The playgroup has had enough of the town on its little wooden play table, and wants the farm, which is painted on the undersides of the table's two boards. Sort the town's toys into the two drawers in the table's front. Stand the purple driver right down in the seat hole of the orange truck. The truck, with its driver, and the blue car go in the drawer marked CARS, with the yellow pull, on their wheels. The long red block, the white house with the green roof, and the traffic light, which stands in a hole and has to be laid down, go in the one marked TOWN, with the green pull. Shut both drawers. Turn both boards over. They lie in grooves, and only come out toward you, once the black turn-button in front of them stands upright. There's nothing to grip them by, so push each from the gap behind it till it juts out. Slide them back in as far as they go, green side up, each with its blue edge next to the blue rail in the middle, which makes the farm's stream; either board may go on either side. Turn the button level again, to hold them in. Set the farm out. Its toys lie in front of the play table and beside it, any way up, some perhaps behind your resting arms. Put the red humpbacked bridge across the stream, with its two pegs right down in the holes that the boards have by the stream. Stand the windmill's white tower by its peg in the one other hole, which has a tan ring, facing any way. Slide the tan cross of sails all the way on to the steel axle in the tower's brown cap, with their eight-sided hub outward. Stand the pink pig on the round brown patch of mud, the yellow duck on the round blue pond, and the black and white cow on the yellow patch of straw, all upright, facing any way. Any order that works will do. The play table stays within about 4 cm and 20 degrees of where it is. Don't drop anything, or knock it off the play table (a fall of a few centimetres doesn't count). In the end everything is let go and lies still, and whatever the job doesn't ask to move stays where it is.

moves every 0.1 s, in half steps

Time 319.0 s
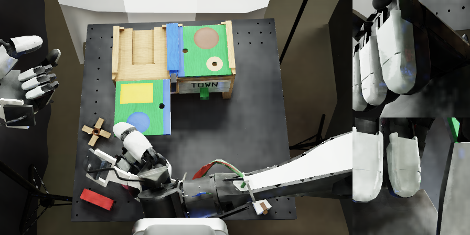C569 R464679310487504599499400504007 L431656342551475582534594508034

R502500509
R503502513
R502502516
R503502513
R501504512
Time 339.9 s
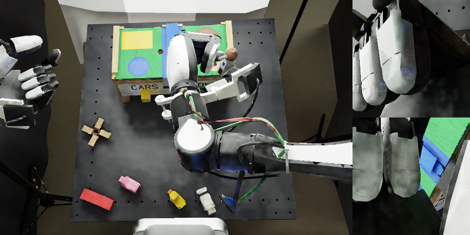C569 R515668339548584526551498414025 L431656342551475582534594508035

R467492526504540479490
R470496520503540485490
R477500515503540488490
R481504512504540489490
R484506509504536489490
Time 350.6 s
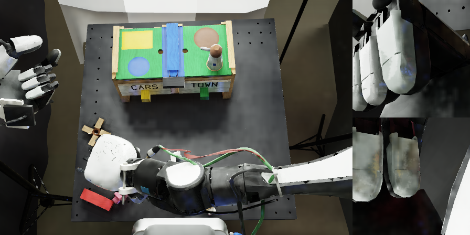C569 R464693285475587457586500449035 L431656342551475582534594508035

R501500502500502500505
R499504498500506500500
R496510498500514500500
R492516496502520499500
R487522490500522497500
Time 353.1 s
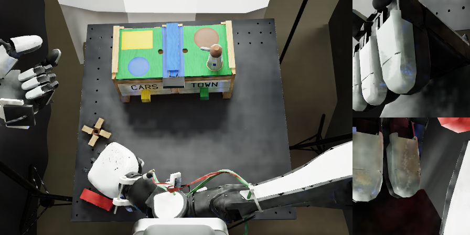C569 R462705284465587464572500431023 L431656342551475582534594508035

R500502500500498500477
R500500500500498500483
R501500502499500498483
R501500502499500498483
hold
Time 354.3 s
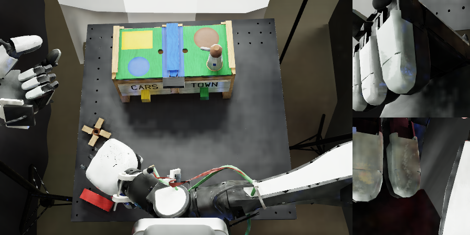C569 R462699286464586464574502433021 L431656342551475582534594508035

R534408554513494517490
R546402573516492521490
R557400587520492520490
R563402595521494521490
R564404597520494520490
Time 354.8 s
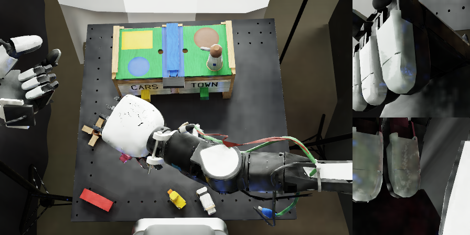C569 R470678300453583471577522440021 L431656342551475582534594508035

R566408596519492515490
R567420600517492512490
R569430606513492510490
R569450606510490503490
R569462606506488498490
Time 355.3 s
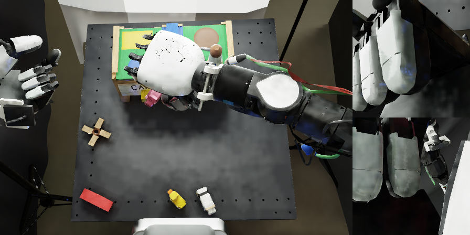C569 R485660324449582474581536453021 L431656342551475582534594508035

R563474603504486489490
R557478597502488486490
R543480586499488483490
R534480574494490482490
R529482568493494480490
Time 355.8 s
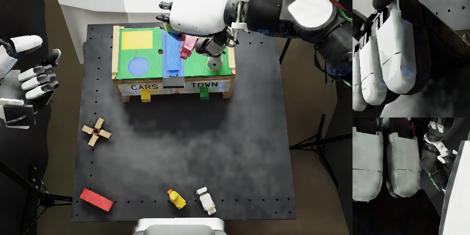C569 R498656343461587470588526459021 L431656342551475582534594508035

R526482563490496480490
R519488554488500481490
R515492549487504483490
R510518540486506485490
R507540535486506488490
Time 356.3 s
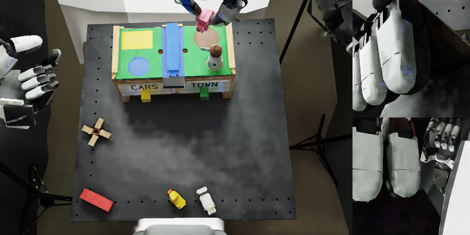C569 R506656358473588461589507454021 L431656342551475582534594508035

R504566525488504491490
R502580519490504493490
R499568508492504496490
R498550504495502496490
R496524501
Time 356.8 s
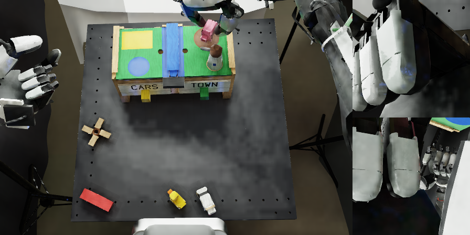C569 R508671361477587456587499452021 L431656342551475582534594508035

R493508500
R494500499
R494498499
R496498498
R496500498
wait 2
R499506498
R499512498
R497516500502500499490
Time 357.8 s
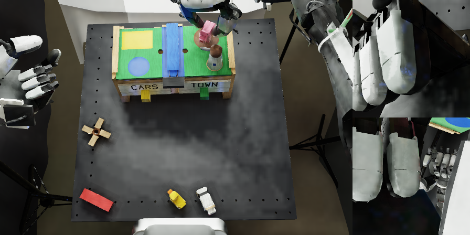C569 R507672361476587456587499452021 L431656342551475582534594508035

R499518498
R499510498502500499519
R499504498500500500519
R503500500500502500515
R504500502500502500509
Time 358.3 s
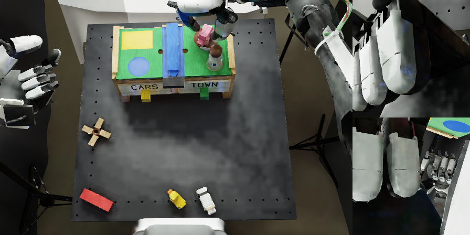C569 R506674361477587456588499452027 L431656342551475582534594508035

R504500502500500500507
R503500500500500500506
R500500500500500500506
R500500500500500500505
R501500502500500500505
R500500500500500500505
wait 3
R500492500
R500482500
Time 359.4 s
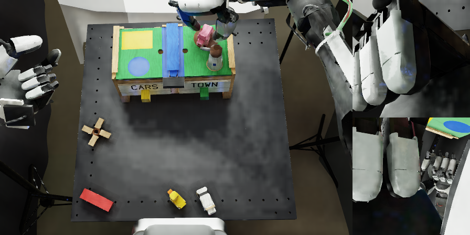C569 R506673361477587456587499451030 L431656342551475582534594508035

R498464501
R498450501
R497434492503496500500
R494424482503492500500
R490430457501478502500
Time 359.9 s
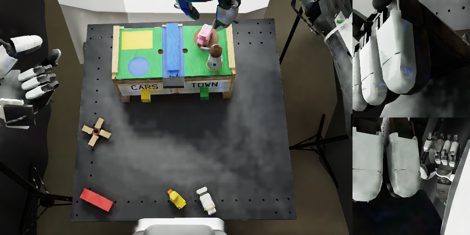C569 R505660359478587456589499455030 L431656342551475582534594508035

R485442438501470502500
R482466408501458502500
R481486389501450502500
R478506373498444501500
R479516370497442500500
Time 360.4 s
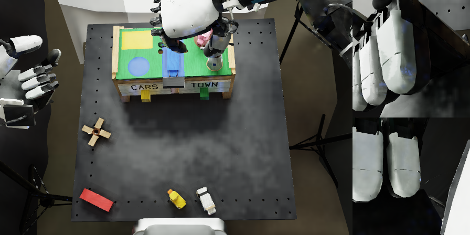C569 R500654335495587452600501492030 L431656342551475582534594508035

R478528369497442500500
R477536371497444500500
R479554380497448500500
R481570389498452497500
R485588398498456497500
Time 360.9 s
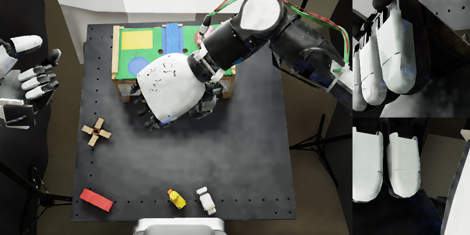C569 R493666308516588455593501536030 L431656342551475582534594508035

R484598404498460497500
R487604407495462496500
R482606408496462498500
R481592416496466498500
R482580423498468497500
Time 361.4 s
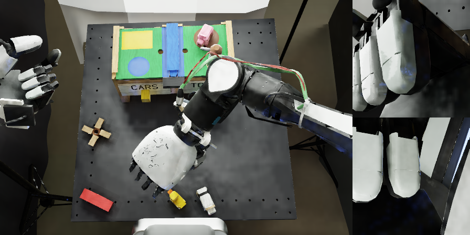C569 R491690289531587461578500562030 L431656342551475582534594508035

R486558445499476498500
R490540460499484498500
R493520478499492498500
R496506491
R496500498
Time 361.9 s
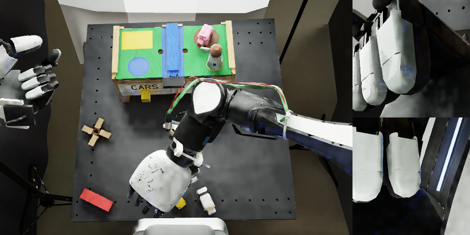C569 R489696282535586463572500570030 L431656342551475582534594508035

R497500500
hold
R498508497
R499516498
R499530498
R499540498
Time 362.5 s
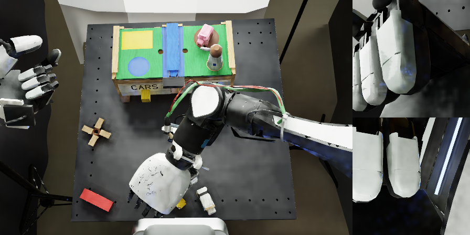C569 R489700282535587464571500570030 L431656342551475582534594508035

R500536500
R502526499
R500514500500502500468
R500506500500502500468
R500502500500500500482
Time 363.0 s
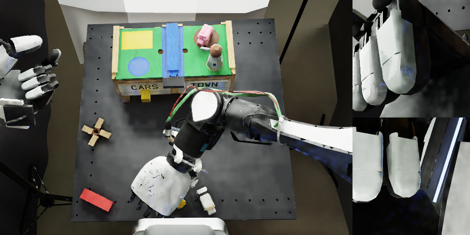C569 R489704282535586464572500570015 L431656342551475582534594508035

R500502500500500500489
R500502500500500500489
R500500500500500500489
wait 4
R500488503
R498476504
R495452519501508502490
R493434533501516502490
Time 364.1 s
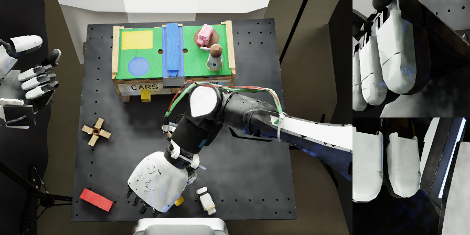C569 R488699283534586462574500567015 L431656342551475582534594508035

R487418558501526502490
R484412575501534502490
R478414593502542503490
R477420605505548504490
R474430613505550504490
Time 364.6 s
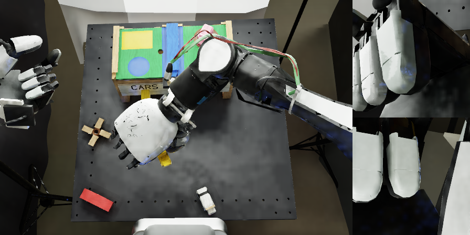C569 R483680302520586453592500540015 L431656342551475582534594508035

R472436615504552502490
R470448619503554500490
R466454620504554502490
R464468621503554500490
R464480618503552500490
